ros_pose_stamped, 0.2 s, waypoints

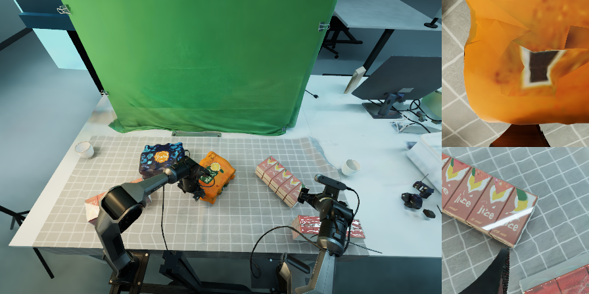R 215 -398 205, 54 -25 -80, -39 -92 2, 97. L 276 91 64, -3 4 -100, -55 -84 -1, 61. Camera -103 -32 890, 62 0 -78, 4 -100 3
right_pose: {position: {x: 0.2145, y: -0.3984, z: 0.2049}, orientation: {x: 0.932, y: -0.184, z: 0.304, w: 0.073}}
right_gripper: {position: 0.0966}
left_pose: {position: {x: 0.2756, y: 0.0908, z: 0.0641}, orientation: {x: -0.958, y: 0.285, z: 0.021, w: 0.012}}
left_gripper: {position: 0.0607}

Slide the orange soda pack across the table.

right_gripper: {position: 0.0969}
left_pose: {position: {x: 0.2907, y: 0.0799, z: 0.0698}, orientation: {x: -0.961, y: 0.277, z: -0.015, w: -0.004}}
left_gripper: {position: 0.0596}
